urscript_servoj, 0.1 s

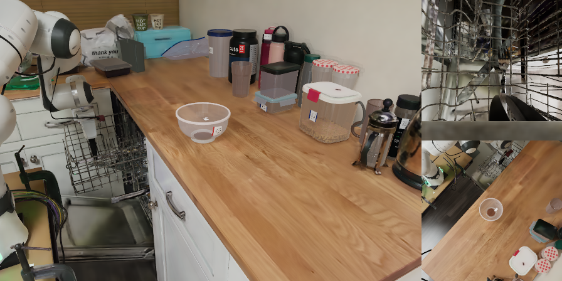R joints 51 57 13 -90 -30 121 128, 305 499 -244, 2 -40 -92, -3 -92 39, 14. Camera 163 -726 430, 44 77 -46, 87 -49 1
servoj([0.8882, 0.9934, 0.2186, -1.5632, -0.5170, 2.1197, 2.2273])
rq_move(211)

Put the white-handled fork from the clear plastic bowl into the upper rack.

servoj([0.9041, 1.0076, 0.2040, -1.5525, -0.5183, 2.1335, 2.2344])
rq_move(255)
